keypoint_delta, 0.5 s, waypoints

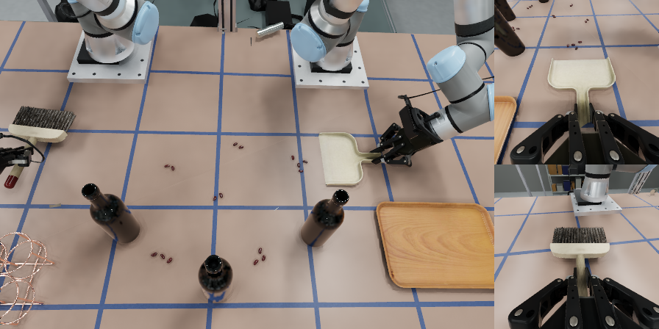R -566 754 454, 8 71 70, 99 0 -12, 21. L 407 781 478, -57 82 -1, -1 1 100, 27. Camera 801, 4 87 49, 100 -4 0

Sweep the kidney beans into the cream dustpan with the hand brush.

R499489499521501497480501502 L500500500500500473500500527
